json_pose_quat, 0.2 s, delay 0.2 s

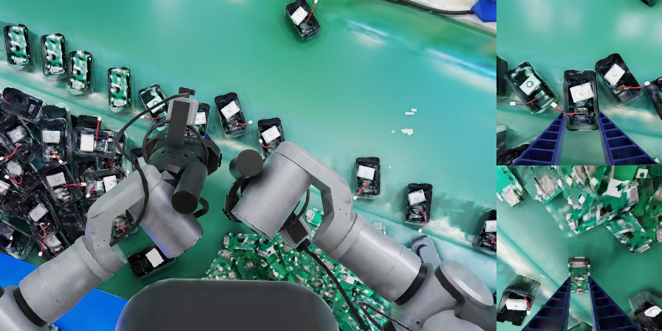R 320 -35 29, 9 9 -99, -66 75 1, 25. L 422 63 42, 63 -10 -77, -15 -99 0, 42. Camera 137 -38 1142, 21 0 -98, 1 -100 0
{"right": {"position": [0.320, -0.035, 0.029], "rotation": [0.058, -0.351, 0.934, 0.025], "gripper": 0.025}, "left": {"position": [0.422, 0.063, 0.042], "rotation": [0.026, 0.939, -0.070, 0.336], "gripper": 0.042}}

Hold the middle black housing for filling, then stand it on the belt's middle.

{"right": {"position": [0.327, -0.057, 0.074], "rotation": [0.076, -0.461, 0.883, 0.040], "gripper": 0.000}, "left": {"position": [0.406, 0.035, 0.070], "rotation": [0.068, 0.921, -0.183, 0.337], "gripper": 0.000}}
